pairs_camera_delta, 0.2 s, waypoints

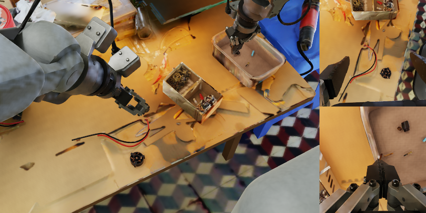R 213 -158 1002, -5 42 91, 94 -27 18, 4. L -56 -16 748, 32 19 93, 73 58 -37, 79. Camera 845, 0 -54 -84

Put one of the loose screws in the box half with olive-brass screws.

R: position x=-28 y=+14 z=-10 rotation rx=-1.8 ry=-2.7 rz=-5.8 grip=-4 | L: position x=+0 y=+0 z=+0 rotation rx=+0.0 ry=+0.0 rz=-0.1 grip=+1
